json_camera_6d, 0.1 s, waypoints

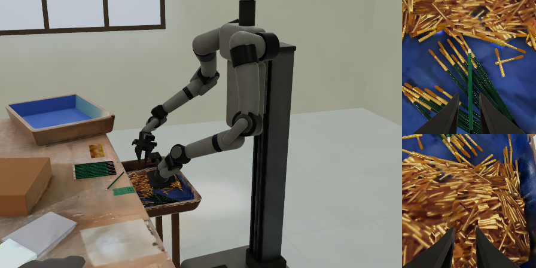R -259 124 2117, -7 94 -32, -94 -18 -30, 22. L -174 212 1917, -25 54 80, 91 -15 39, 22. Base. Camera 716, 0 -94 -34
{"right": {"position": [-0.259, 0.124, 2.117], "rotation": [0.343, -0.279, -0.897, -0.937, -0.177, -0.302], "gripper": 0.022}, "left": {"position": [-0.174, 0.212, 1.917], "rotation": [-0.330, -0.827, 0.455, 0.910, -0.150, 0.386], "gripper": 0.022}, "base": [0.000, 0.000, 0.000]}

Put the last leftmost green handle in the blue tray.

{"right": {"position": [-0.261, 0.089, 2.091], "rotation": [0.325, -0.258, -0.910, -0.944, -0.154, -0.293], "gripper": 0.024}, "left": {"position": [-0.168, 0.180, 1.894], "rotation": [-0.330, -0.823, 0.463, 0.912, -0.151, 0.381], "gripper": 0.024}, "base": [0.000, 0.000, -0.001]}
